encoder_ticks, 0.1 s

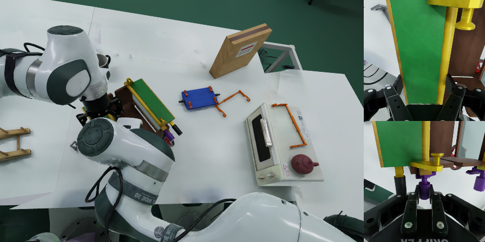R joints 13 -2 44 -113 -11 104 23, 310 27 218, 14 -21 -97, 61 -75 25, 21. L joints -25 -5 -1 -116 -14 100 -57, 422 153 222, -25 -13 -96, 62 -78 -5, 72. Camera 150 11 868, 43 -18 -89, -2 -98 19
2200,2020,2544,767,1920,3229,2307,21,1763,1992,2036,730,1893,3185,1396,72

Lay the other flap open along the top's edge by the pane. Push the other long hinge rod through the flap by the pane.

2174,1974,2501,723,2064,3298,2192,0,1762,1988,2034,727,1893,3185,1393,32
